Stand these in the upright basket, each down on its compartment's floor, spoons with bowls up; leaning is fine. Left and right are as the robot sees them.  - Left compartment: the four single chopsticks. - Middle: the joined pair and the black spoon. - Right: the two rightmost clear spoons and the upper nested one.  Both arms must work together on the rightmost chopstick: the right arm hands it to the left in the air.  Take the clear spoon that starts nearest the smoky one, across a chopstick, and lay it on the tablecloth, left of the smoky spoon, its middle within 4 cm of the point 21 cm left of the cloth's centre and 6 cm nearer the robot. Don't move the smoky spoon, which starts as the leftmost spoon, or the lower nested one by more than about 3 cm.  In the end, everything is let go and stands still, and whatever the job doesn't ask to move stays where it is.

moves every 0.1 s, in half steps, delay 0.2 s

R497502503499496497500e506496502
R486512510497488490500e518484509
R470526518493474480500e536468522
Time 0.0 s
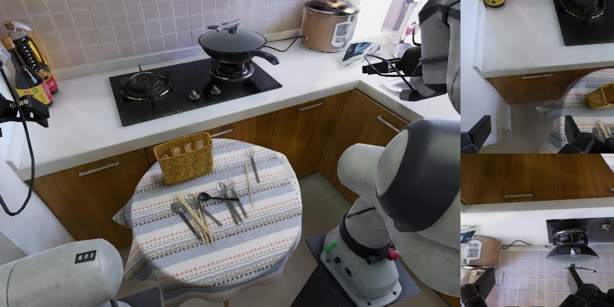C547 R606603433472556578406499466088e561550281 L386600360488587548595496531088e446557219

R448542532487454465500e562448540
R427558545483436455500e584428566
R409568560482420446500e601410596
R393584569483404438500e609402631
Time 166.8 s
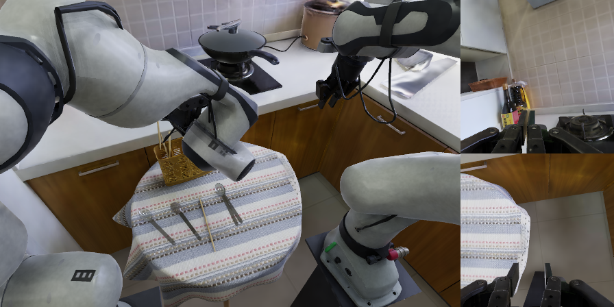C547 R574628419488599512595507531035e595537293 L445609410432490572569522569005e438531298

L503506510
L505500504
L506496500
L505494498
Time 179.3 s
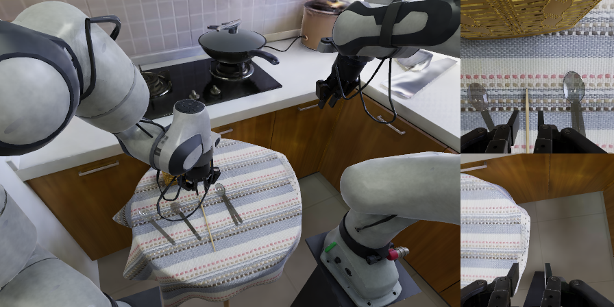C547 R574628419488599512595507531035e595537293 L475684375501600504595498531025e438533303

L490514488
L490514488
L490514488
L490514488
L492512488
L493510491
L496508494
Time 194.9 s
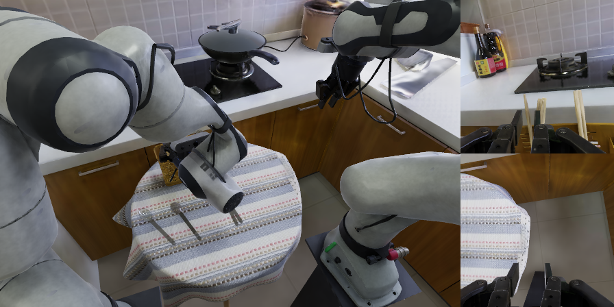C547 R574628419488599512595507531035e595537293 L445655408440516578580519557018e450539313

hold
L509488486
L521474474
L516454453496500499500
L506436434489498494500
L490428430488498493500
R485508494501500498500 L459424427481498489500
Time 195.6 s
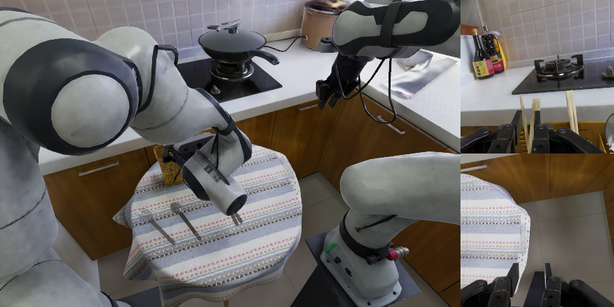C547 R574628419488599512595507531035e595537293 L449654406441516579581519556018e449538311

R473516488501500496500 L433430428475498482500
R458524480502500494500 L414434427470498478500
R440538471503500493500 L405436430469498475500
R426546464505500491500 L403438429469500475500
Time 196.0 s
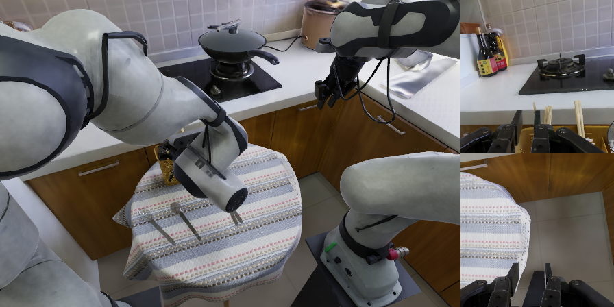C547 R572628418490599512594506532035e595537293 L447645400442523578581518555018e441532298

R419550461507502492500 L410442428471500476500
R436542465507502494500 L432458436478502479500
R439540464508502495500 L439462436478502479500
R439540464508502495500 L440466437476502478500
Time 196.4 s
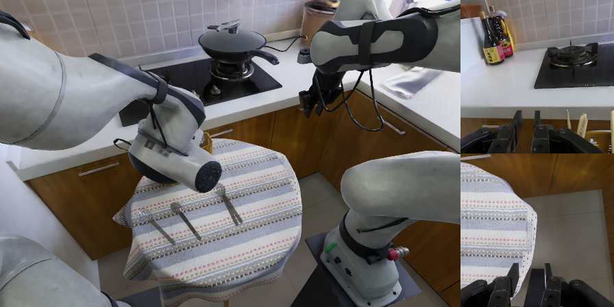C547 R562634414496599512594500534035e594537293 L434637395443538573582518554018e425528277

R429544461510502495500 L437466436473502475500
R442536467508502496500 L450470447479504477500
R442538467508502496500 L450466445479506475532
R440542467508502495500 L449466442479506475532
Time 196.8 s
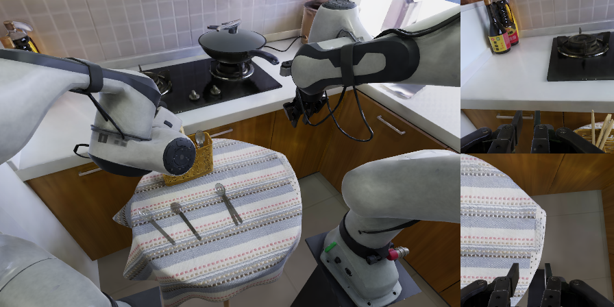C547 R553639410500599513594495535035e594537293 L426632389445549568582518554018e415530262

R430548465507502494500 L444464438478506473530
R443544470506502496500 L460470448483508477516
R441546469506502496500 L461468449484508475500
R438550470506504496500 L460470447483508472500
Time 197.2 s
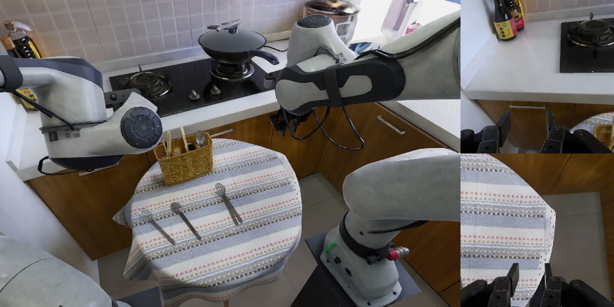C547 R543644405505598517593489536035e593537293 L414626383449562560583517553048e405537245

R432554466505504493500 L452468446481508471500
R442546472504502495500 L460472453485508477500
R440544473504502495510 L459468455485508477500e445590424
R434542475504502495510 L457466454483506477500e447586435
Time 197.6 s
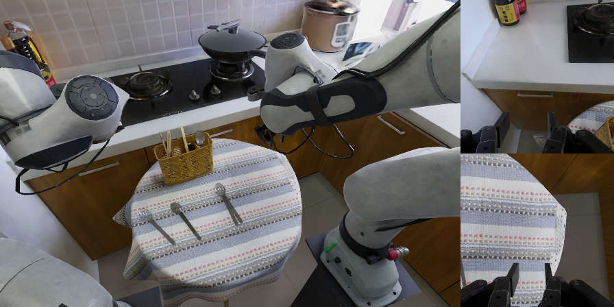C547 R534651400510598519592483536035e590535297 L406623378456573553585513551050e398546234

R427546473505502493509 L451462454480506473500
R439538479504502495500 L468464465486508475500
R442540484505500493500 L475466471488510476500
R442544489505500491500 L478470473489510477500
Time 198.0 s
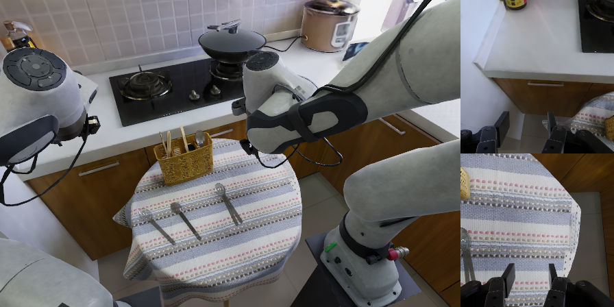C547 R524657394513597520591480536045e585533302 L396619371462581544585512551050e393555226

R437548487506502489500 L477470470487510478500
R448542491505502493500 L485474477491508479500
R442544489505502493500 L492476482494508483500
R441546491505500493500 L497478486496510483500
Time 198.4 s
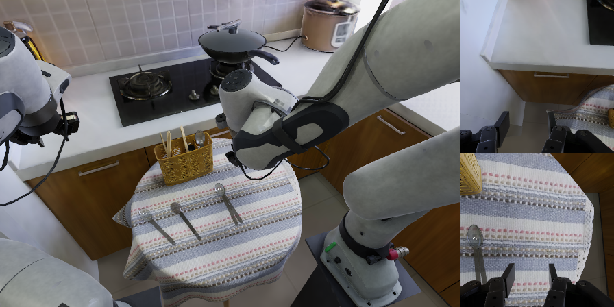C547 R515663389518596523590475536045e578531310 L389616367468587538586509551050e391559223

R433552485505500491500 L499480485496510483500
R443544487502502494500 L504482489497510486500
R441548482500502496500 L510484491499510487500
R441550482500502494500 L517486496502510488500
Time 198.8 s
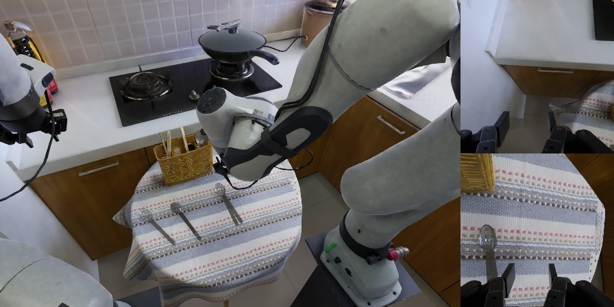C547 R506669386522594526588469536045e571530322 L385614365472590534586508551050e390560223

R434556477501502492500 L520488497502510488500
R443550476496504494500 L522490498502510490500
R446558484494504493500 L522490498504510491500
R456558498496502494500 L522488498504510491500e475530493
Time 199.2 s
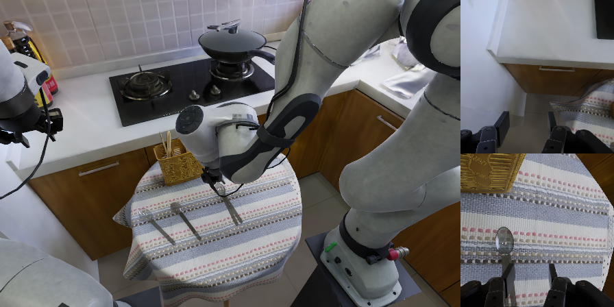C547 R498675383525592530586465536045e567531342 L384614364472590533586508550050e390560223

R462556505500502494500 L520488499504510491500e473530492
R468548505502500494500 L520488499504508491500
R479538511506500496500 L520488499504508489500
R487530517507500498500 L517488500504508491500
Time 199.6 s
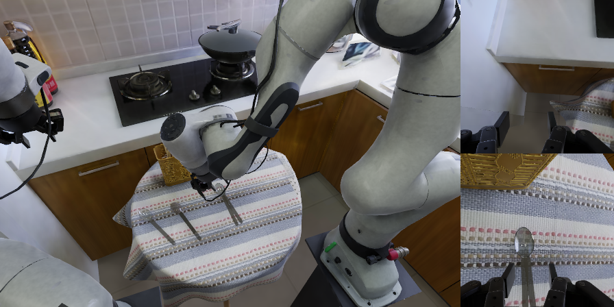C547 R490682382528593525586464536045e562538362 L384614364473591533586508550050e389561223

R494522521507498498500 L518488498504508491500
R498518523507498498500 L518488498505508491500
R499514519507498498500 L517488500505508491500
R498514516507498498500 L517488500505508491500
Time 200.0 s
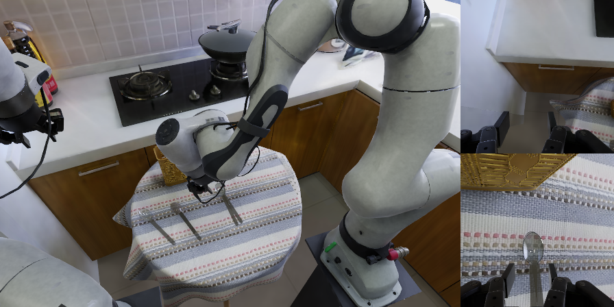C547 R488687383529593525586464536045e558543369 L384614364473591532586508550050e389561223

R498516516507498498500 L517488500505508491500
R498516516507498498500 L517488500505508491500
R500512513507498498500 L517488500505508491500
R501510509507498498500 L516490497505508491500e476532491
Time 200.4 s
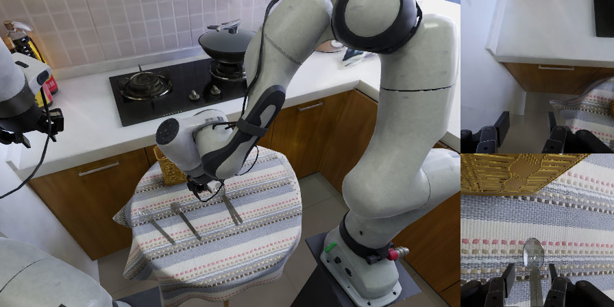C547 R487689385529592525586464536045e557544371 L385614364473591532586508550050e389561223

R502506505507498498500 L514492497503506493500e479526492
R502504505509498499500 L510496497500504494500
R502502505509498499500 L507500498
R502502505509498499500 L504500500
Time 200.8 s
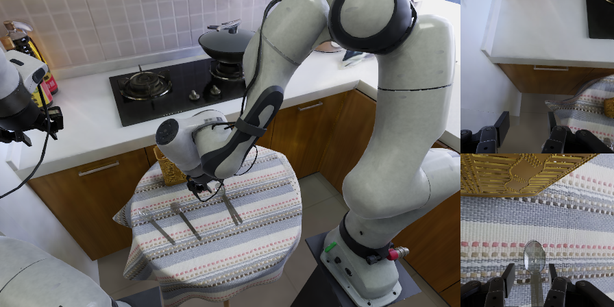C547 R487690386529592524586463536045e557545372 L386612364476591535588504548050e386564222

R504502506507498498500
R504502508507498498500
R504502508507498498500
R504504508506498500500
R504504506506498500500
R504504506506498500500
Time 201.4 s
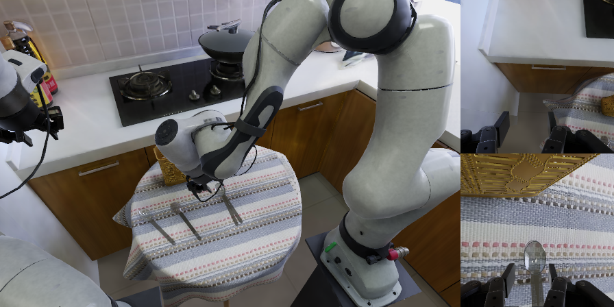C547 R487690386529592525586463536045e556545372 L387612364478591536588503547050e385565222

R504504506506498500500
R504504506506498500500
R504504506506498500500
R504504501506498500500
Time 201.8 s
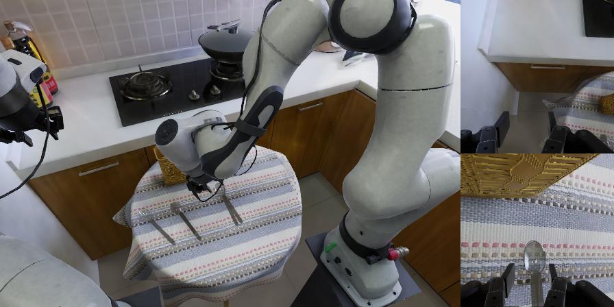C547 R487690386529592525586463536045e556545372 L387612364479591535588502547050e385565222

R503502499
R503502497
R505502498
R507500498
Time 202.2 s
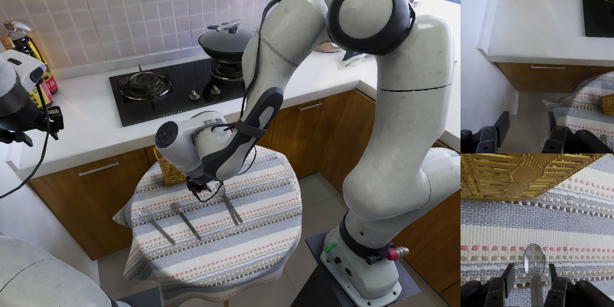C547 R487690386529592527586463536045e556545371 L387612364479591535588502547050e385565222

R507500498
R510510502
R513520505503502499500
R515528506
R516532504
R510526502
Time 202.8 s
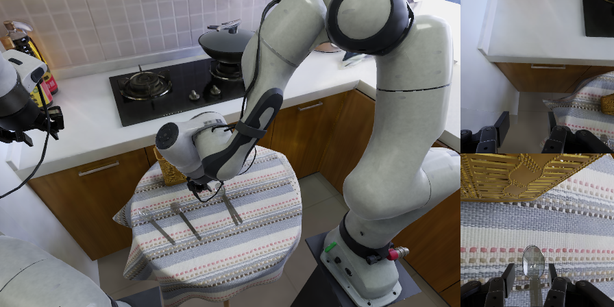C547 R487691387529591528586462535045e555546372 L387612364478591535588503547050e385565222

R506522500
R502520501
R500514500
R500514500
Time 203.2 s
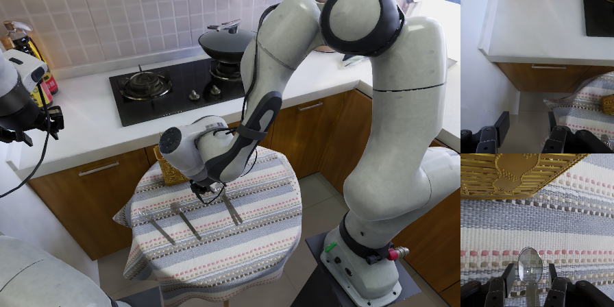C547 R489694388531591528585461534045e554548374 L387612364478591535588503547050e385565223

R500514500
R498514499
R498512499
R498510499
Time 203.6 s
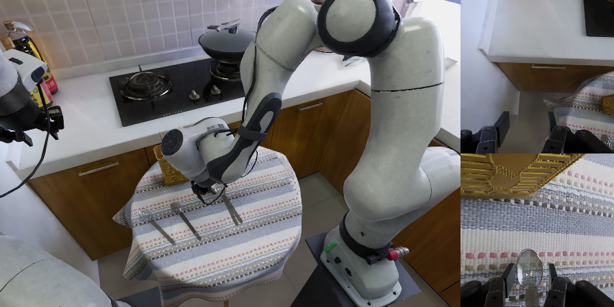C547 R490697389531591528585461534045e554549375 L387612364478591535588503547050e385565223

R496508499
R496506499
R494504498
R494502498
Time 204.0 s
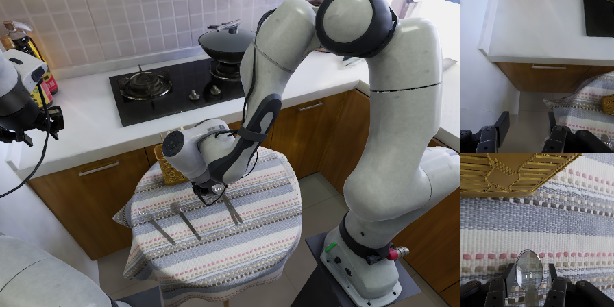C547 R491698389531591528585461534045e553549375 L387612364478591535588503547050e385565223

R494502498
R494502498
R494502498
R494502498
R496502499
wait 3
